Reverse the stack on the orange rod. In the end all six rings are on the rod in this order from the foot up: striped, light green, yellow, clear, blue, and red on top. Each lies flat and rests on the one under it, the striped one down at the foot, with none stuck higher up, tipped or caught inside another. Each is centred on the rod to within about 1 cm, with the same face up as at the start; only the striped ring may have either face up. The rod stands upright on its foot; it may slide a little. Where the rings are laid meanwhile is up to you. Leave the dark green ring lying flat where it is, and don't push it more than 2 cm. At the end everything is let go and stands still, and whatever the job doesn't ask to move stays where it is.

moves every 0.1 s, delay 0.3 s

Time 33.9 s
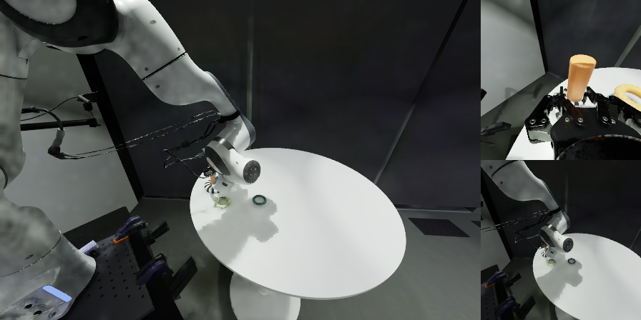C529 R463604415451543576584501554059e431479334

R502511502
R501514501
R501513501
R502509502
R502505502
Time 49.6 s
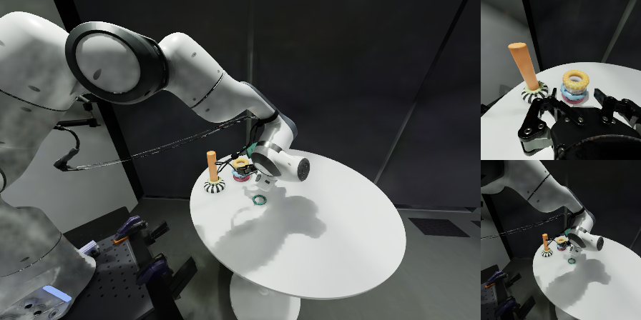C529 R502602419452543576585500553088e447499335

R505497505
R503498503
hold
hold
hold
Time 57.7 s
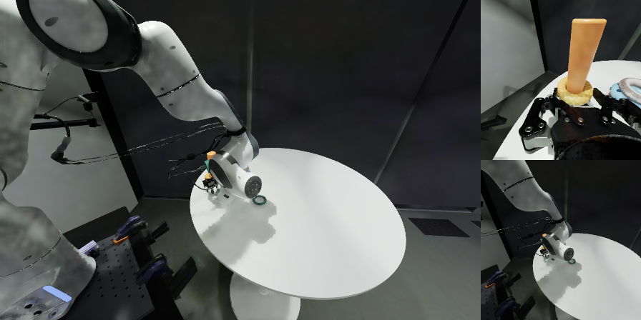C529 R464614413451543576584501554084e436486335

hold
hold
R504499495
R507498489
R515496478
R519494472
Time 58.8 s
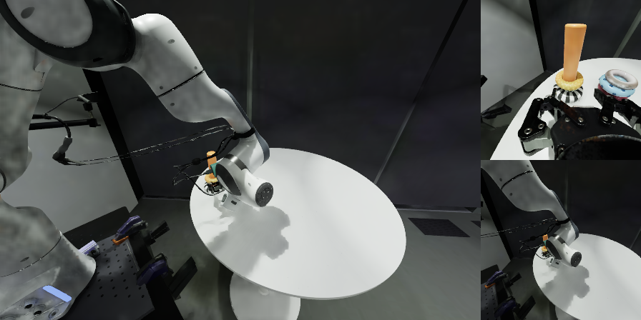C529 R473612403453543577585500552088e439486331

R528497514
R528497520
R526498519
R523499516
R520498513
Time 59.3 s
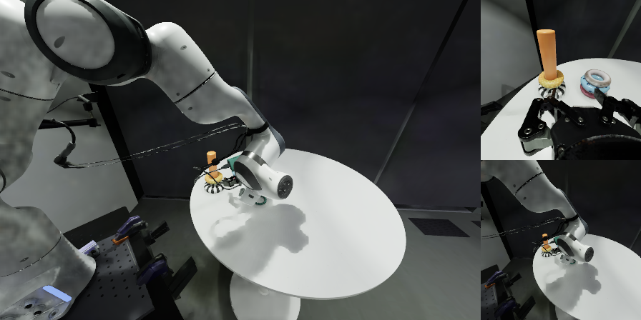C529 R488609409453543577585500552088e443492332

R513499509
R510500507
R509500506
R509500506
R507500505
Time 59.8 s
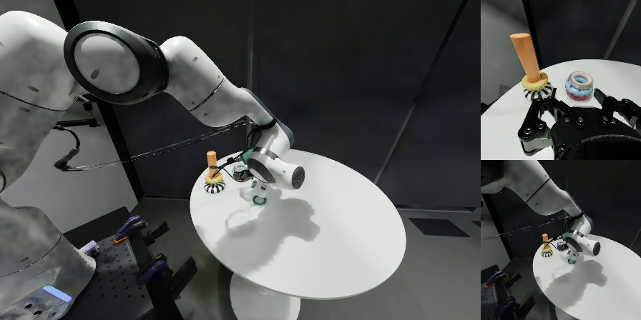C529 R498608416452543577585500552088e447499334

R505501504
R503501503
R503501502
R505500503
R506500504
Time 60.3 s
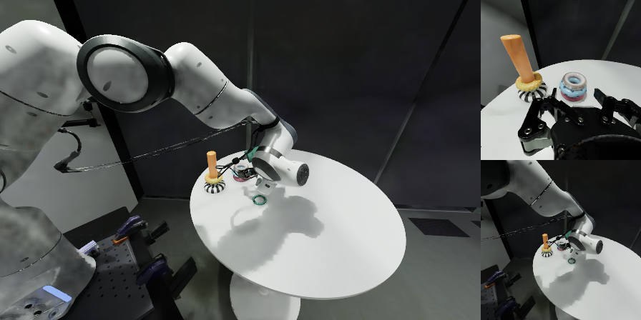C529 R502607419453543577585500552088e448502335

R503501502
hold
R499501499
hold
hold
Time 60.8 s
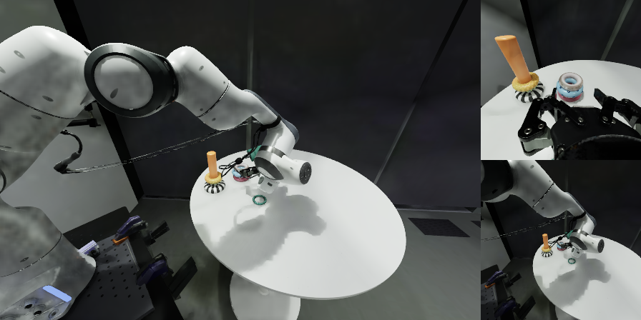C529 R505607421452543577585500552088e449504335

hold
R496503505
R493506510
R489510518
R489511520
R491508517
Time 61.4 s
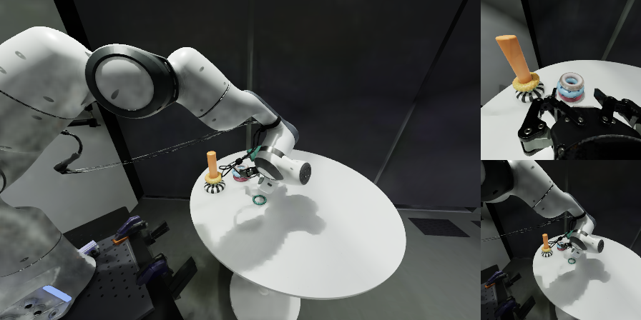C529 R504607421451542576585501553088e449505336

R493506512
R495505509
R495506509
R495505509
R496503507
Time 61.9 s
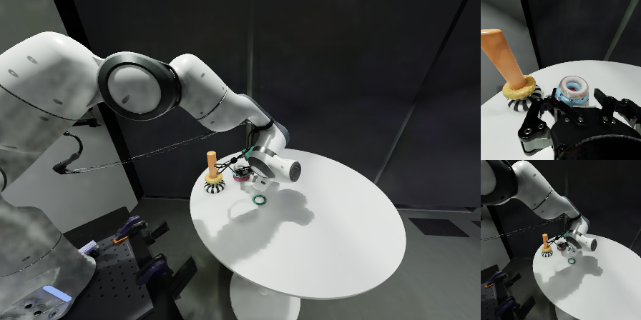C529 R499611429451543576585501553088e448507339

R498502504
R498502504
R498503505
R497504507
R498503505
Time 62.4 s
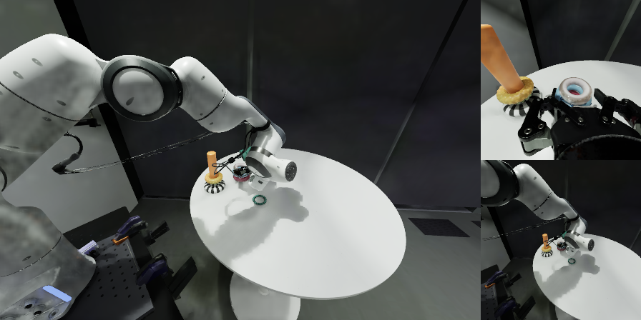C529 R497613432451543576585501553088e448507340

R500501502
R501500501500500499481
R501500501500500499481
R500500501500500500483
R499501500500500500488
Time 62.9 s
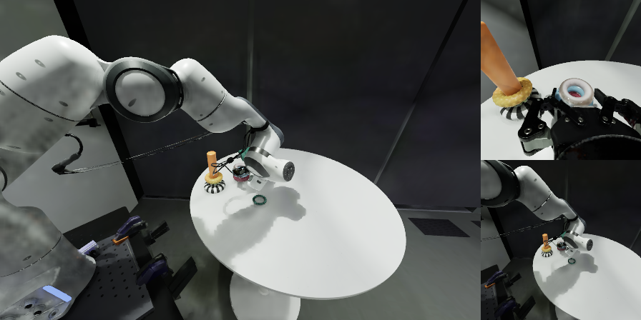C529 R496614434451543576585501553087e447508341

R500501500500500500488
R500501500500500500488
R500492500
R500483500
R498464496
R495451492
R489448479
R485451470
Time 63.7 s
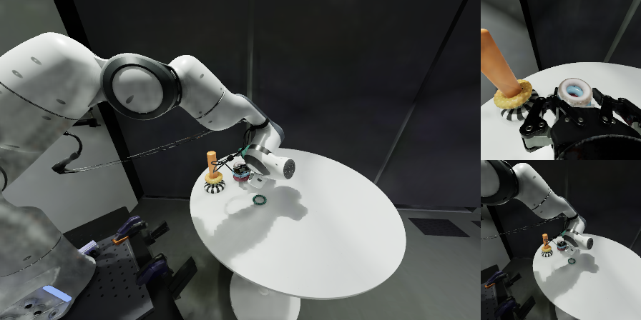C529 R496610434452543577585500553081e446504340

R482457463
R483459464
R484467471
R486474476
R490484483
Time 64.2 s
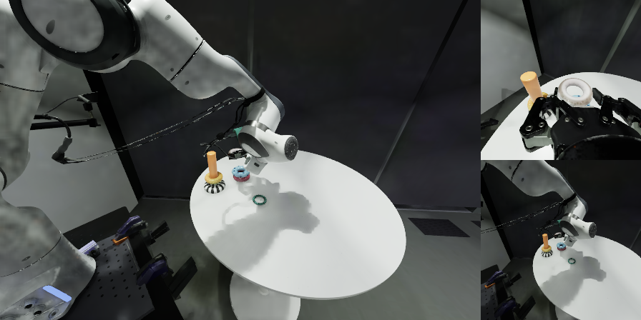C529 R491585422452543577585501553081e437485333

R493488488
R496494494
R498498498
hold
hold
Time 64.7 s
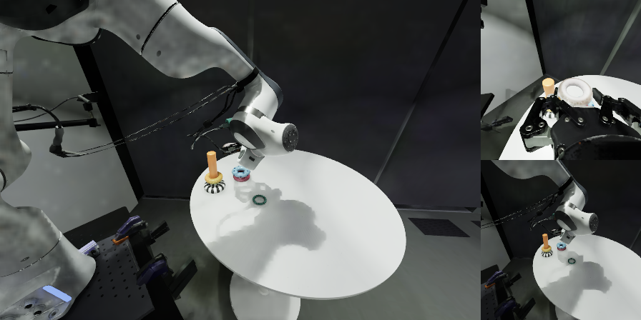C529 R487575413452543577585501553081e430475327

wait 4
R491499500
R483499501
R470498503
R466498505
R468499505
R470502503
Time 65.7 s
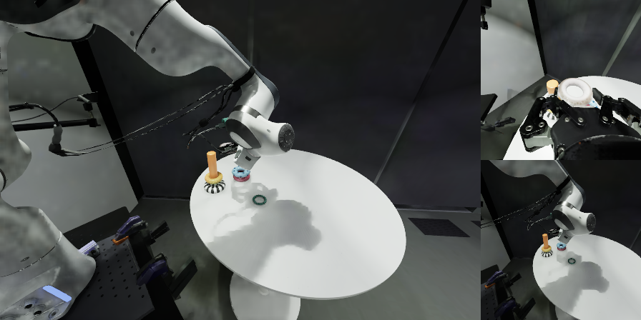C529 R482575412451542576584501554081e428473326

R468503503
R478503502
R489507502
R498513501
R497519501
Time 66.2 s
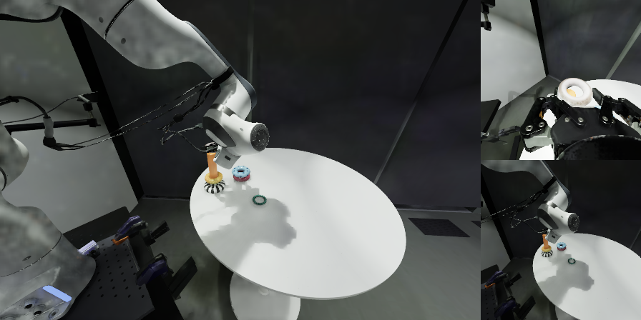C529 R465575414451543576584501554081e419467324

R499520501
R501523502
R502529502
R501536502
R502535502
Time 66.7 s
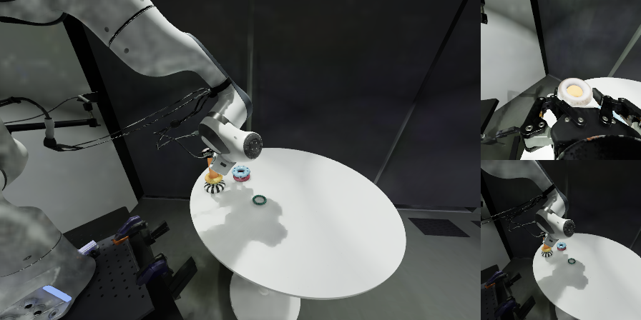C529 R463582414451543576584501554081e421469326

R502529502
R502517502
R501514502
R501513501
R500516501
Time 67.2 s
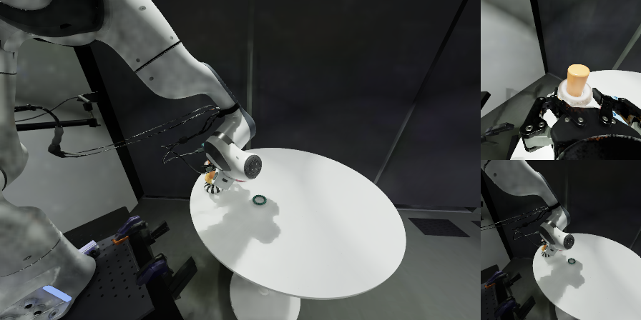C529 R463598414451543576584501554081e429476331

R501514501
R501509501
R501506501
R501507501
R501508501
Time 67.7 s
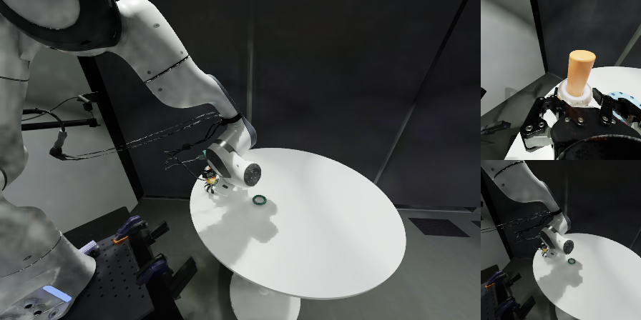C529 R463604414451543576584501554081e432480333

R501508501
R501507501
R501504501500501500514
R501502500500501500508
R501500500500501499508
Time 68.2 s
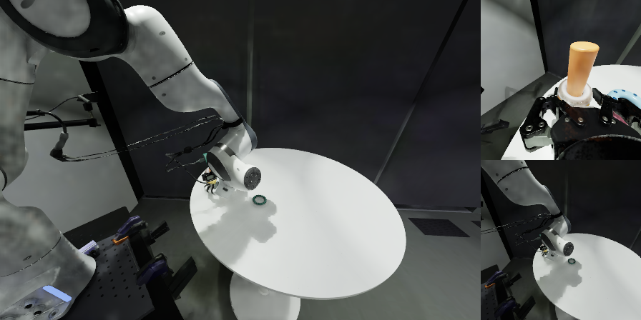C529 R463608414451543576584501554081e433482334

hold
hold
hold
hold
hold
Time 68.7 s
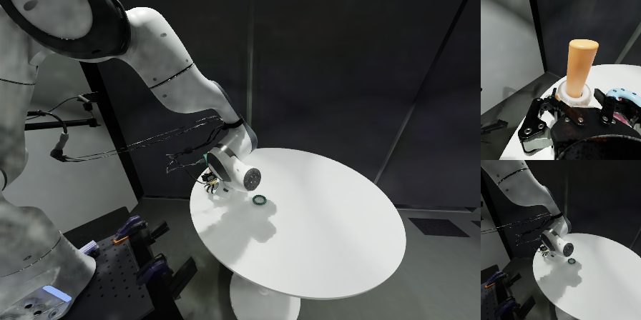C529 R464608414452543576585500553088e434482334

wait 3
R504500494
R507499488
R515497478
R520495472
R517496478
R521500491
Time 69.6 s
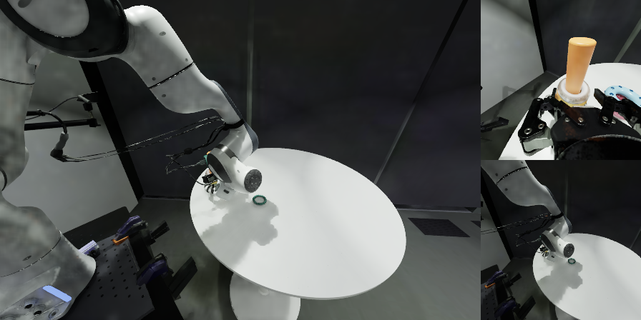C529 R466608411453543577585500552088e434482333

R528505502
R534506504
R532506507
R530507514
R529507519
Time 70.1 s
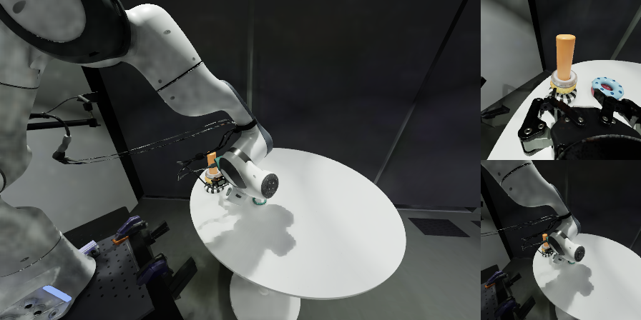C529 R476607405453544577585499552088e438484330

R528508518
R525506514
R522505512
R514504508
R511504506
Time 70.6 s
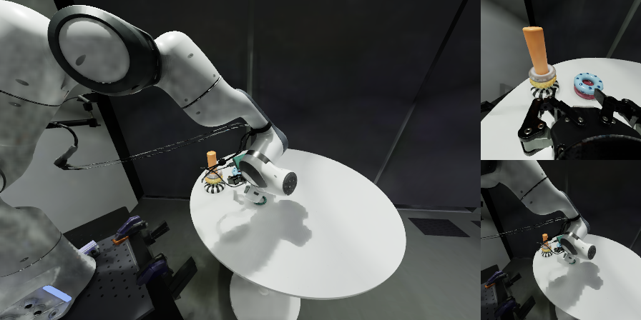C529 R492610412453543577585500552088e445495333

R510503505
R510503506
R508503504
R507502503
R505501502
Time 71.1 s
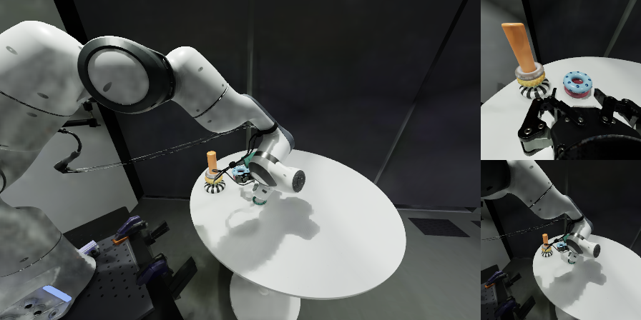C529 R500612417453543577585500552088e448503335

R504502502
R505502503
R506502503
R504502502
hold
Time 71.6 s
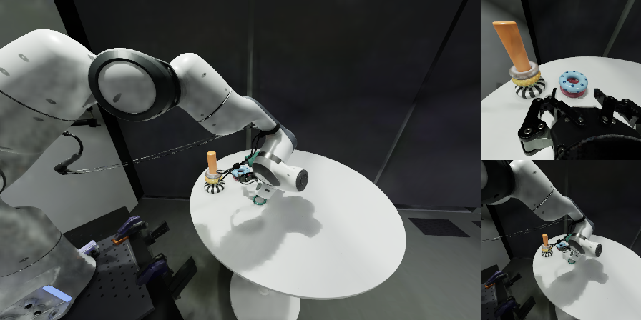C529 R503613419453543577585500552088e450506335

hold
hold
hold
R496501505500498501500
R493502511500496501500
R489504519500495500500
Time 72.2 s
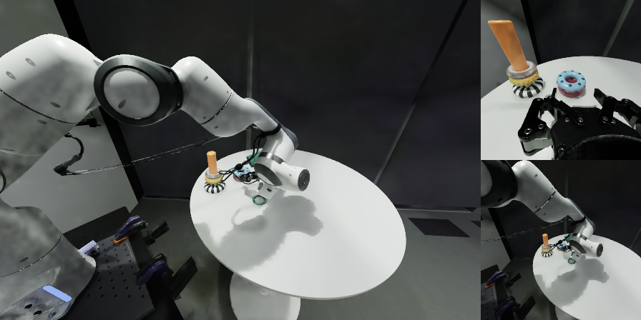C529 R504613420452543577585500553088e450508336

R489505521499495500500
R491504516499496500500
R495506511500497500500
R496507508500498500500
R495508507
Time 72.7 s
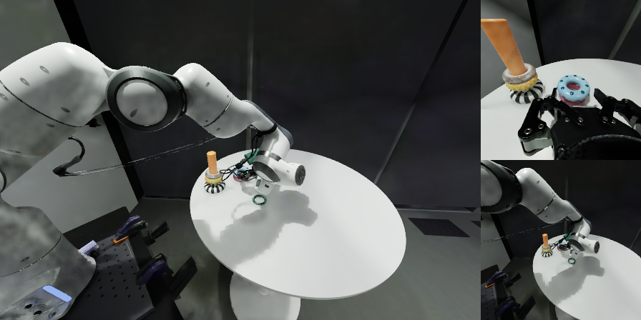C529 R500614427447543573581501559088e450512338

R497508505
R500508502
R500509500
R500507500
R500505501
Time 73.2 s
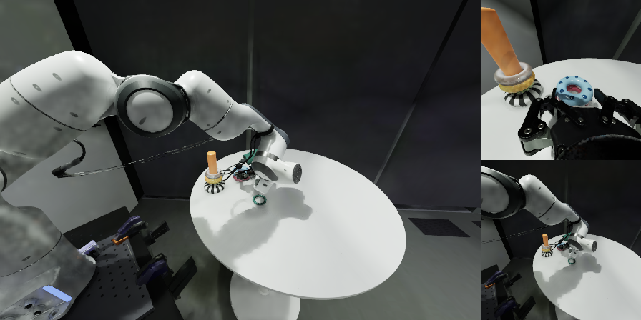C529 R497617430445543572579501561088e450515341

R501505502
R500507501
R500505501500499500490
R500501501500499500490
R500500501500499500492
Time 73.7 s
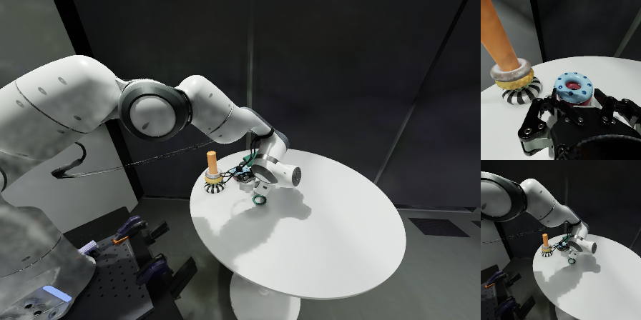C529 R497621430445543572579501561088e451517341

R500501500500500500493
R500500500500500500493
hold
R500492500
R500485500500501500490
R499469499500502500490
R497459497
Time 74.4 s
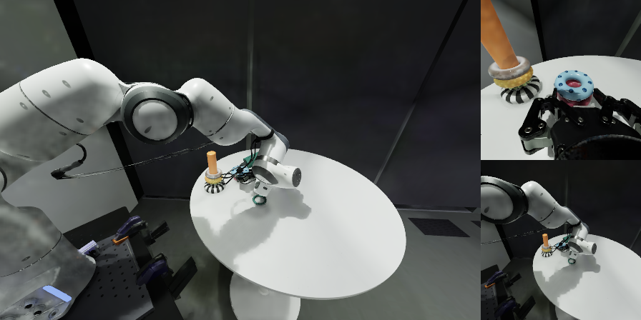C529 R497621431444543571579501561086e451517341

R493453489500503500490
R488453482500504500490
R483455474500504500490
R483456474500504499490
R483460475500503500490
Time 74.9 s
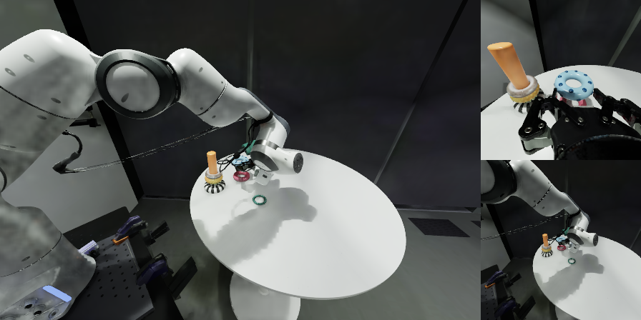C529 R496603429446543573581501559086e446503338

R484464477500503500490
R487471481
R489475484500502500490
R492484489
R494490491
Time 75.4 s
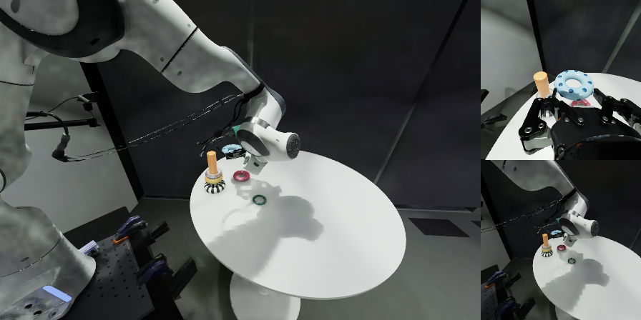C529 R490584417450543575583501555086e436482330

R497496496
R498499498
hold
hold
hold
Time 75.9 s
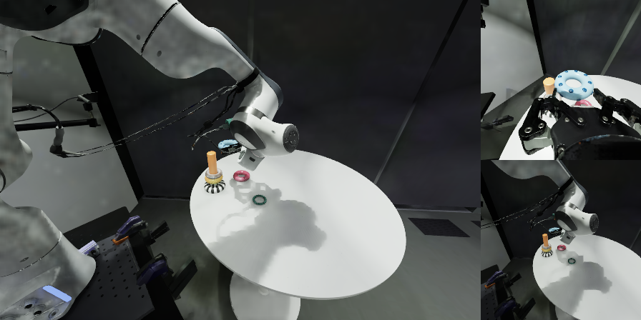C529 R487576412451543576584501554086e430475326

hold
R492499499
R485499499
R473499498
R467499499
R473500499
R476502499
R475504499
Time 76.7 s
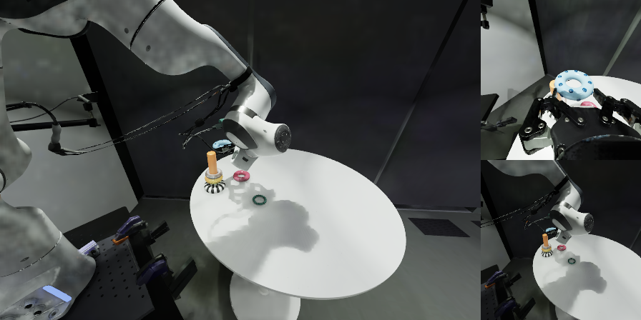C529 R479575411450543576584501554086e426472325

R478510499
R488513500
R500516501
R501518501
R502520502
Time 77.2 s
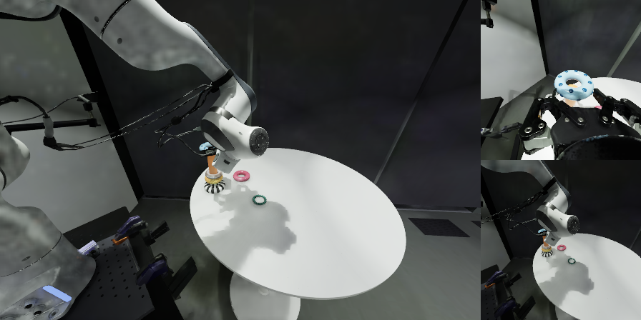C529 R466577410451543576584501554086e420467324

R503521502
R503527502
R502529502
R502526502
R502514502
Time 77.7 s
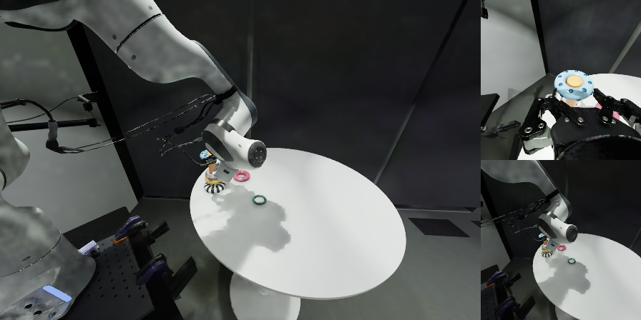C529 R466587410451543576584501554086e424471326

R503510502
R502511502
R501514502
R501512502
R502508501
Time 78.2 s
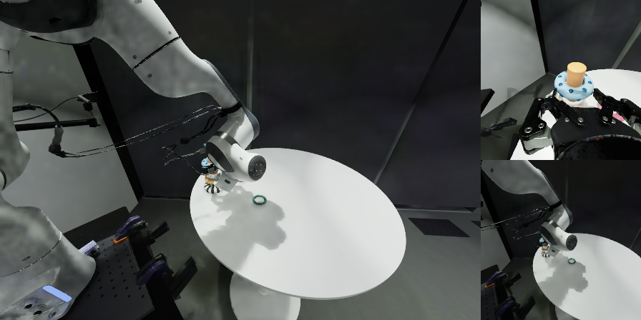C529 R466596410451543576584501554086e429475329

R502505501
R502507501
R502508501
R502509501
R502506502
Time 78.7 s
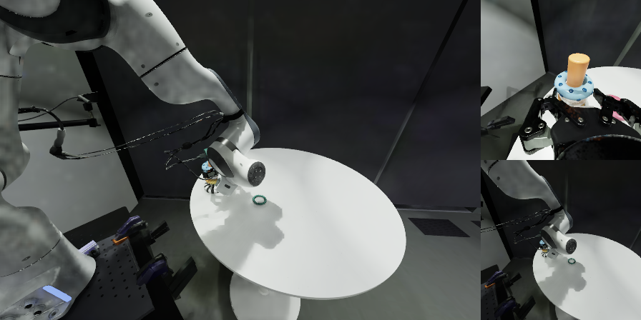C529 R466601410451543576584501554086e431478330

R502502502501501500514
R502500501
hold
hold
hold
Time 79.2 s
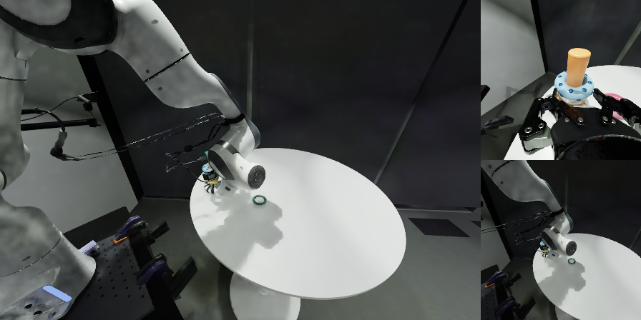C529 R466603410451543576584501554087e433479331

hold
hold
R504500494
R508499488
R516498478
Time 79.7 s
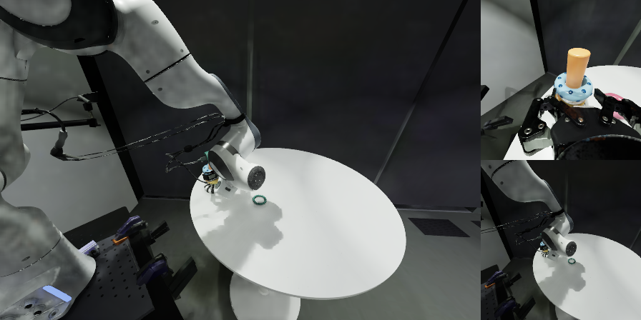C529 R466603410451542576585501553088e433479330

R522497472
R519498477
R522505493
R526512507
R532516511
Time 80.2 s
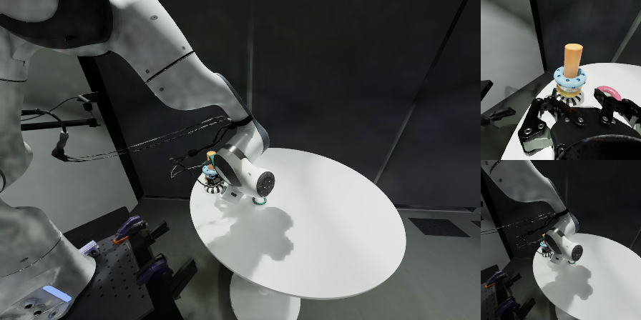C529 R473603401452542577585500553088e435481328

R529516513
R527514516499500500500
R525514521
R525516521
R524515519
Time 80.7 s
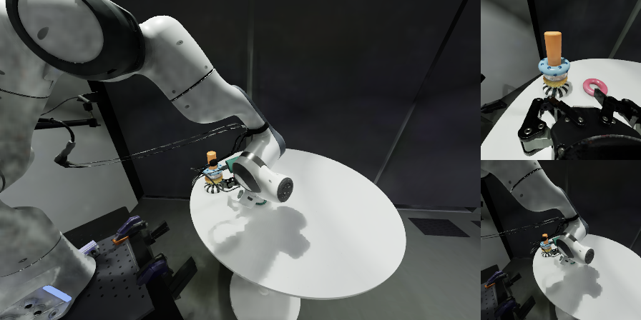C529 R487609405452542577585500553088e443491330

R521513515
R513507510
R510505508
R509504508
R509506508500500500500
